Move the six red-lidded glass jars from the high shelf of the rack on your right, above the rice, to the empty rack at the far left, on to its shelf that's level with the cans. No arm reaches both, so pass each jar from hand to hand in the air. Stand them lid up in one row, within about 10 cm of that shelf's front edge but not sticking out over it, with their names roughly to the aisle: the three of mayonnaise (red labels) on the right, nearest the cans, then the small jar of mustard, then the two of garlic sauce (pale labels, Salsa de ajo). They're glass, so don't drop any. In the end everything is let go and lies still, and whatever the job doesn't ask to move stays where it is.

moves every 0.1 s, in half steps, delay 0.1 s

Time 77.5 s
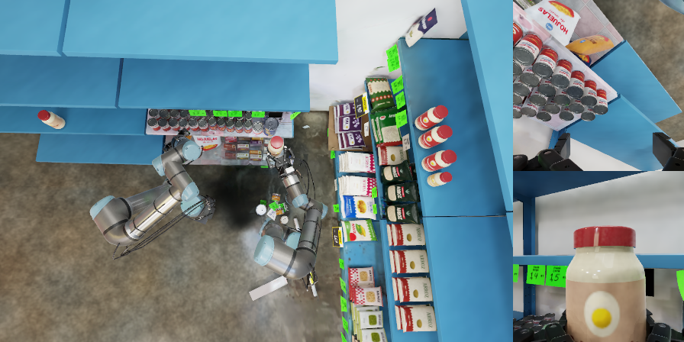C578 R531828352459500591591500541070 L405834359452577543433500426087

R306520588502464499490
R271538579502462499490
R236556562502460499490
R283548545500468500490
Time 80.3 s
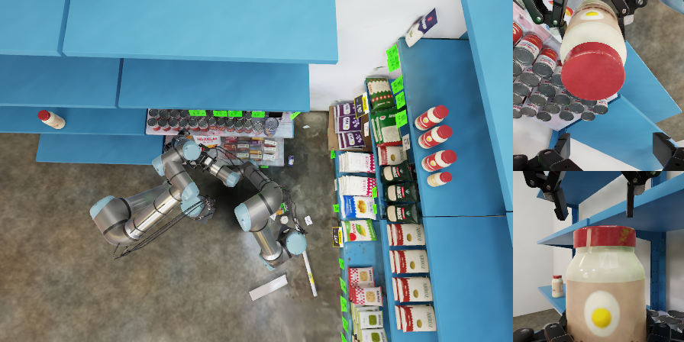C578 R417861354417500556556500583070 L405834359452577543433500426087

R462490513
R459488515
R459488515
R465492510
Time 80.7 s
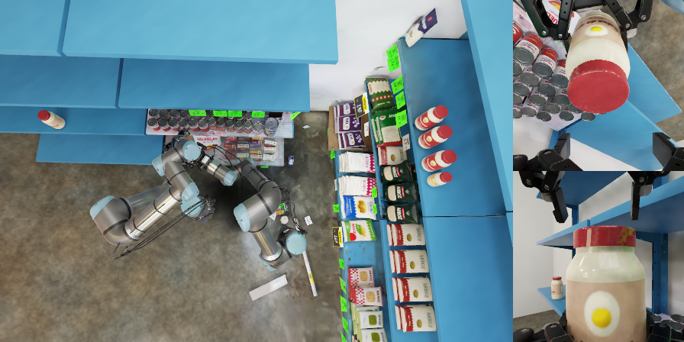C578 R413859355417500556556500583070 L405834359452577543433500426087

R470490511
R472490510
R474490509
R476488509
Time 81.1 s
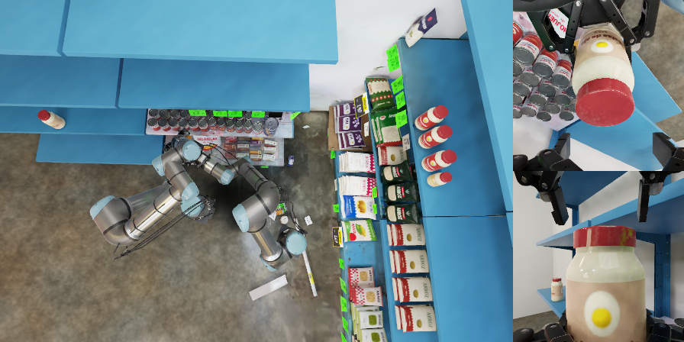C578 R409858357417500556556500583070 L405834359452577543433500426087

R477488508
R480488509
R482488509
R486488507
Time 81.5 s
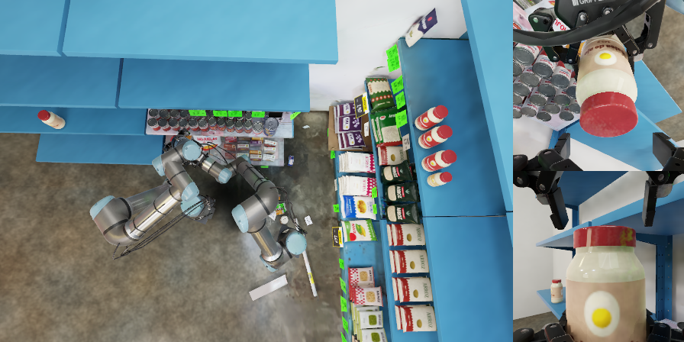C578 R407856358417500556556500583070 L405834359452577543433500426087

R487488507
R489488506
R491488505
R493488505
